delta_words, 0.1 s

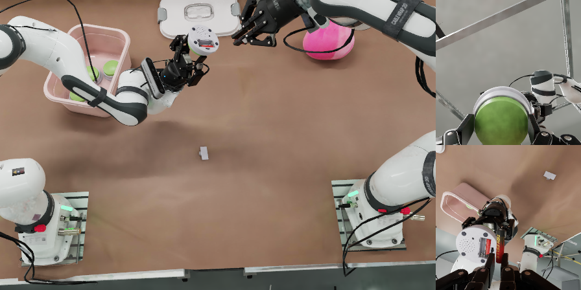R 44 714 582, -71 70 -7, 35 27 -90, 9. L -60 782 615, 50 -87 4, 41 19 -89, 66. Camera 1195, -1 92 39, 100 1 0

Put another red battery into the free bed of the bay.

R left 44 up 41 away 18 tipnear 9 cw 3 tipleft 6 close 9 L right 2 down 1 tipaway 1 close 39
